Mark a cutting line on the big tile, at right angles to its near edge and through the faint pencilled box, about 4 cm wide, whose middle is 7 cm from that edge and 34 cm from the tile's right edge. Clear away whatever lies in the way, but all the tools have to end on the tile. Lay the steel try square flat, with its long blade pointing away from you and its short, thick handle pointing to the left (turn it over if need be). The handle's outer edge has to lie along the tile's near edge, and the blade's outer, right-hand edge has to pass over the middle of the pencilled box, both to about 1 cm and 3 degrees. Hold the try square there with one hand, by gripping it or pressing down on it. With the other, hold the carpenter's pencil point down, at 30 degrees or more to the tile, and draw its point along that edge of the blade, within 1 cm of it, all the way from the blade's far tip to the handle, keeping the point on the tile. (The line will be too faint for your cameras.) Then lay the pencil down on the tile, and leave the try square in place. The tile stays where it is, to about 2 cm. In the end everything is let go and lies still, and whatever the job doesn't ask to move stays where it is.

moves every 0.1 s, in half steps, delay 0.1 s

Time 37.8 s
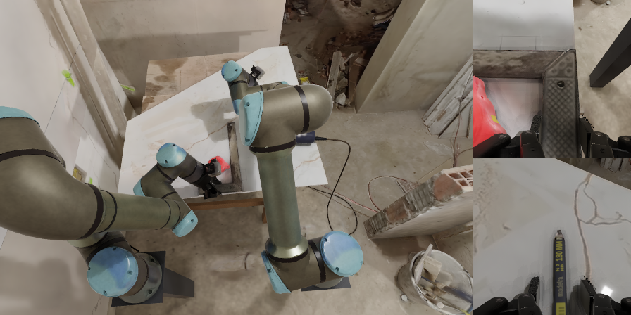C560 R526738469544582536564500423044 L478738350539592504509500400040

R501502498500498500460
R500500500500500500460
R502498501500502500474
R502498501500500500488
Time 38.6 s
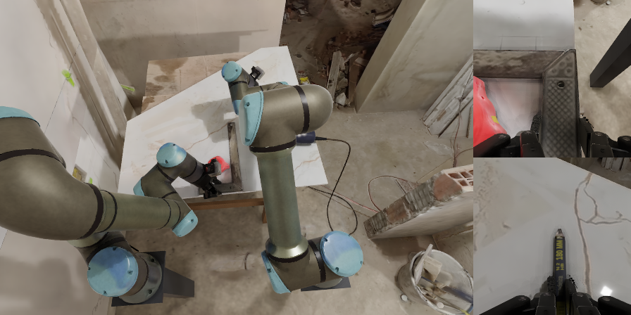C560 R526737468544582536564499423012 L478738350539592504509500400040

R499438502
R499440502
R499458502
R499478502
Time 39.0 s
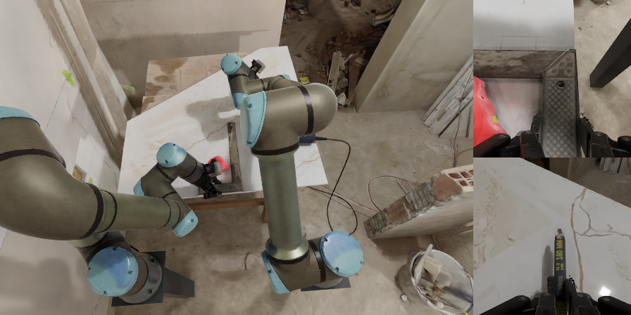C560 R526728468544582536564499423012 L478738350539592504509500400040

R499488502
R499494502
R499496502
R499496502
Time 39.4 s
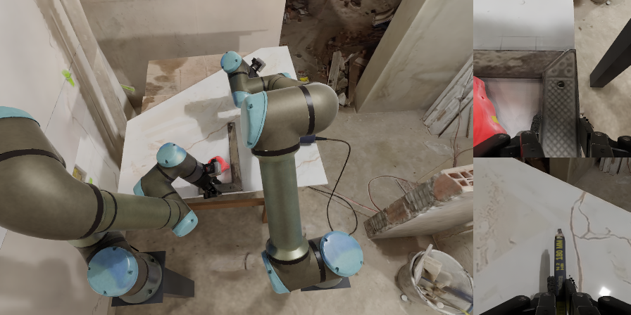C560 R526727469544582536564499423012 L478738350539592504509500400040

hold
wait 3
R494498490494494499490
R490496481487488500490
R473492456467470498490
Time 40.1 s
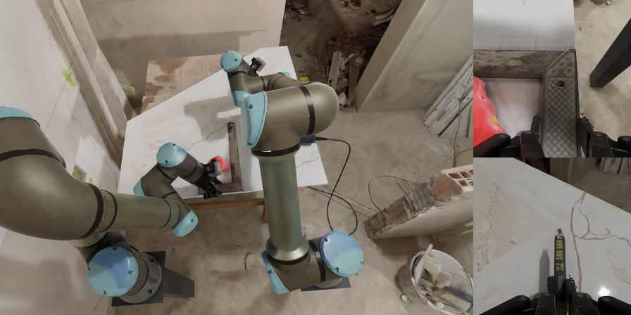C560 R525726467543583535566497425012 L478738350539592504509500400040

R463492437454458498490
R448486415440442502490
R443482406436436505490
R440480400434430510490
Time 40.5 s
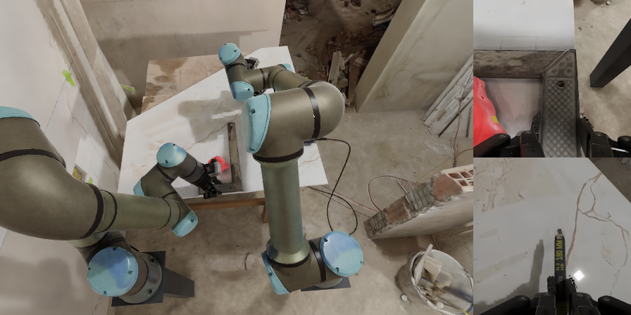C560 R517724453534593517586476456012 L478738350539592504509500400040

R439480402436428514490
R439480402440428520490
R439480402441426525490
R446482410447432526490
